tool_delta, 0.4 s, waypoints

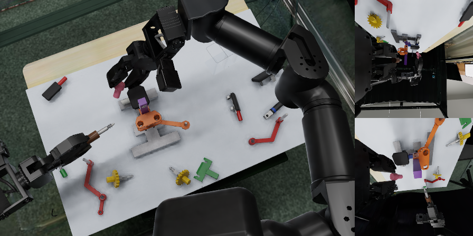R -152 898 357, -57 78 -26, -76 -62 -21, 27. L -226 860 187, 80 11 59, 7 -99 8, 20. Camera 1046, 1 96 28, 100 -1 0

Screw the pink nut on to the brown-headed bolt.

R494475474487503512473 L548490510497493503480
